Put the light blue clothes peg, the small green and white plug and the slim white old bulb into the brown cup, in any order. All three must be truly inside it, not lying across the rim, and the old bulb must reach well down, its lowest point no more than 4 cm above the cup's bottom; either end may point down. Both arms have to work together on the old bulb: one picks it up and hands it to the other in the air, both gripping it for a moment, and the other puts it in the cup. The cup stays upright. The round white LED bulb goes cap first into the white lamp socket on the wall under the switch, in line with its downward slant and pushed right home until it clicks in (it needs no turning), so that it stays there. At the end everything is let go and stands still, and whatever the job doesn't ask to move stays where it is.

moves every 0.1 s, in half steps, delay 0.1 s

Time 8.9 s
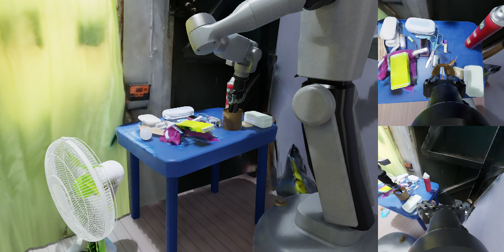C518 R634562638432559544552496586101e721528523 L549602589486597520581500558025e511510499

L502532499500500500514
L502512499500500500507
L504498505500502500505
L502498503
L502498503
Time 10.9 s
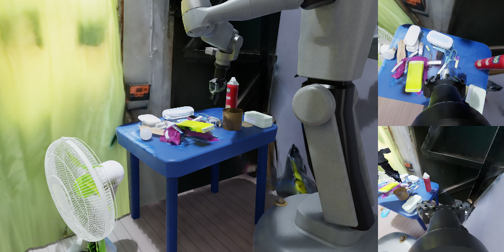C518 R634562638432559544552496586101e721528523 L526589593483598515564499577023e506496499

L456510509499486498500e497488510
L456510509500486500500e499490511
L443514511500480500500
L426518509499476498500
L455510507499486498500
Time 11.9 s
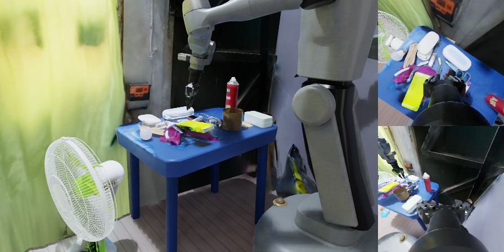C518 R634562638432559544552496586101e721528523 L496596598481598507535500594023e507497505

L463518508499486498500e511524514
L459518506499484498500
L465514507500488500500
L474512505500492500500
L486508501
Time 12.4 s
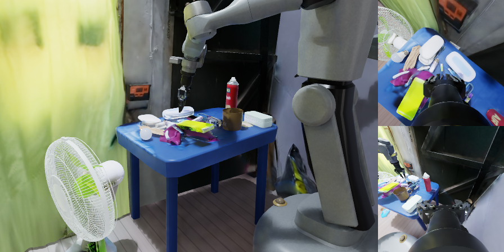C518 R634562638432559544552496586101e721528523 L488600599481598505525500597023e509501508

L488506501499496498500
L490508503499496498500
L488508504500494500500e506518505
L490508503e507518502
L491508502499496498500
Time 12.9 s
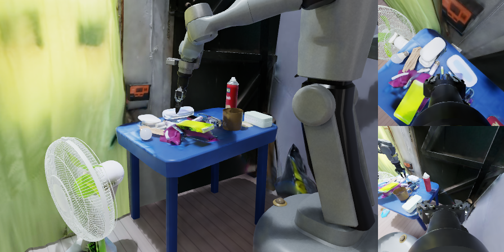C518 R634562638432559544552496586101e721528523 L485601600481598504522500598023e510502510

L488504501
L491504502500496500500
L497502502
hold
hold
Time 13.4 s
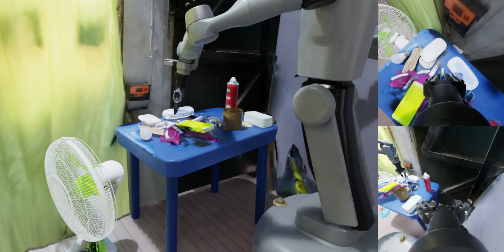C518 R634562638432559544552496586101e721528523 L483602600481598503519501598023e511504511

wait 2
L499516498502502499500
L496530498502506499500
L494538495
L492538496
L494534499
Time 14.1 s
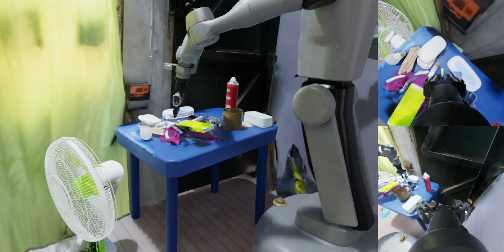C518 R634562638432559544552496586101e721528523 L483608601482598505522499598023e512506512

L492532496
L493526498e512522506
L495522496e511520504
L499510498499502498477
L497500500500502500477
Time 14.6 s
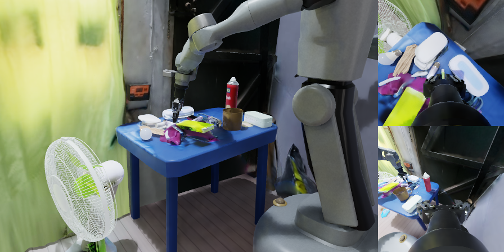C518 R634562638432559544552496586101e721528523 L482615600482598504522500598014e514509514

L497498500498500501486
L497498500498500501488
L498498501500500500488
L497498500501500502488
L497480500
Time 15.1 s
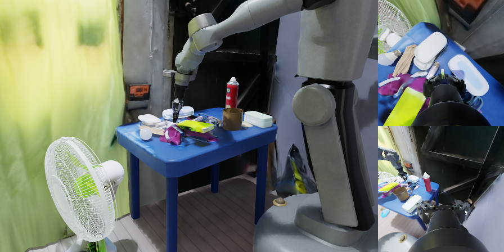C518 R634562638432559544552496586101e721528523 L482614600482598504522500598013e514509514

L499460498
L514432499500506500490
L530416497500510500490
L565420496503520500490
L592432492503528500490e485486451
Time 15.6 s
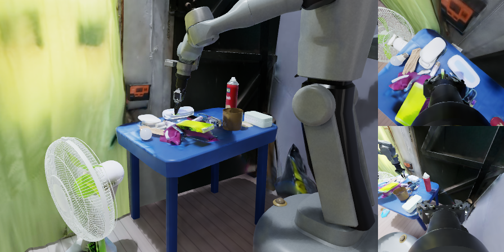C518 R634562638432559544552496586101e721528523 L485601599481598505527501596013e510504509

L607440485500534500490e487488457
L605438489502534499490
L601436487503532500490
L601438483501532502490
L599440484500532500490
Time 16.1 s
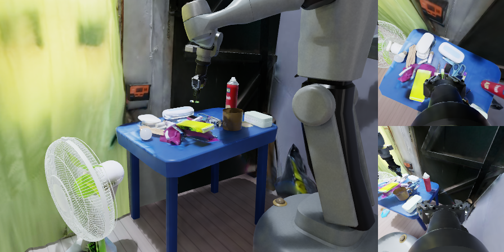C518 R634562638432559544552496586101e721528523 L509585595483598510551500586013e507499499

L595442485500530500490e486456495
L571456488501522502490e487452500
L553468490501516502490
L527488489499508498490
L508496497
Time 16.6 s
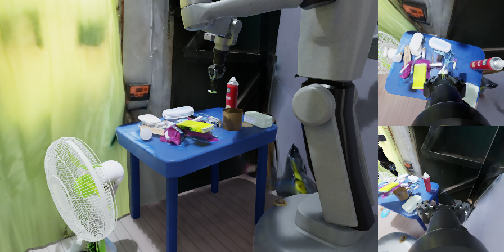C518 R634562638432559544552496586101e721528523 L528574593485598514567500574013e505492499

hold
hold
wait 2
L515508496
L528518494
Re531472511 L551530491
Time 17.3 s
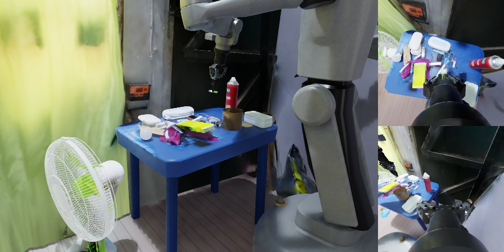C518 R634562638432559544552496586101e721528523 L529574592485598514567500574013e505492499

Re542462515 L565536490e502494526
R501504494 L558530490e501484527
L548534491
Re535468516 L551546491
Re543458520 L548544491
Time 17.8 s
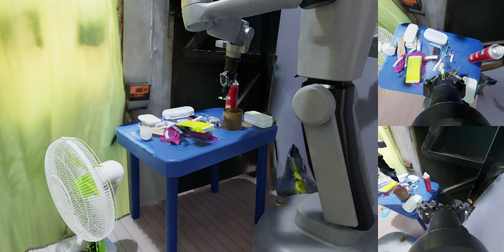C518 R634561638432559544552496585101e726524525 L541583590485598514567500574013e506493503

R487502493497496500460 L529550495e506504521
R473498491496494501460 L514562499e506504521
R476496496497496502460e532478536 L504546495
R460494491494494502474e536480553 L502548496
R443498481488490501486 L501560504
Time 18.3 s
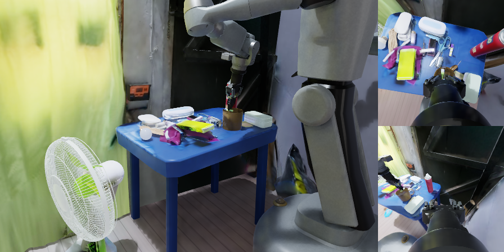C518 R629562636431560539549499587053e732521533 L546596590485598515568499574013e508497507

R453492485494492502494 L502550496
R456494489494492502500e526488563 L500530500
R441496482488488501500e530488588 L501526504e503498513
R443498481490488500500 L504528499e502496516
R442498484490490500500 L500514500501500502514
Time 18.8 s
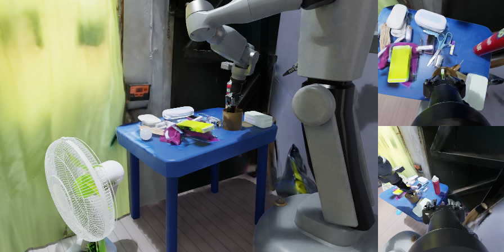C518 R617559632426561529541506591048e736521548 L547605589485598514567500574013e509500509

R434498480488488501500e535454627 L501504502501500502510
R444502480490488500500 L501500502500500500508
R446504479489488499500 L503486500
R439502479487488500500e501460626 L503472500
R447504483489490499500 L501470502e494474505
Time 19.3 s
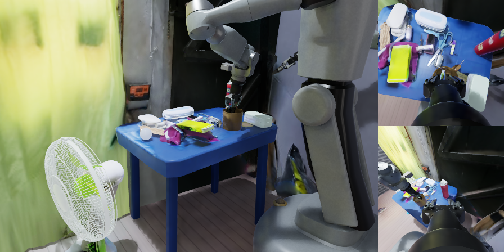C518 R599557627422561513529516594048e737517575 L546604589485598514567500574021e508497510

R448508482489490499500 L502456499e491468502
R441506480487490500500e473474606 L502438499
R449506483489492499500e476464600 L501438502
R452508487489490496500 L480448500501502502520
R445508484488490497500 L456454496502502503520
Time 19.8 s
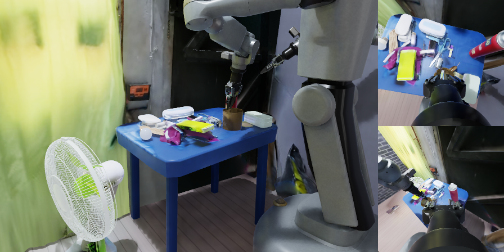C518 R584555622420560499518526595048e731513599 L545591589485598514568500574026e506490507

R450506491490492497500 L452458497502500503515
R453508488490494497500e459480572 L448482495502500503500
R451510489489492496500e455478573 L438502495504500505500
R453512491489492496500 L427512493
R454512495489494496500 L427512493502500503500
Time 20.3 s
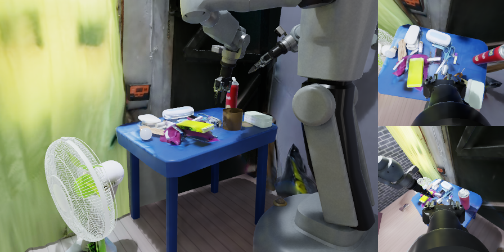C518 R568553617420559485507533594048e718514615 L530587588482597517568500573041e504486499

R450510491488494497500e446486554 L424510496504500505500
R450512493488494497500e446484554 L425512492504498505500
R452512497489494496500 L425512495504498505500
R452514497489494496500 L424514493504500505500
R452512497488494497500 L424514493504500505500e501514469
